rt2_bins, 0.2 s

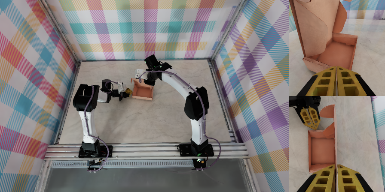R 420 -9 172, 36 36 -86, 93 -16 33, 1. L 401 102 51, 20 -95 -23, -98 -20 -2, 0. Camera -162 0 963, 50 0 -86, -1 -100 -1

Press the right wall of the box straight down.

0 129 128 128 128 128 128 255 128 128 128 128 129 128 255
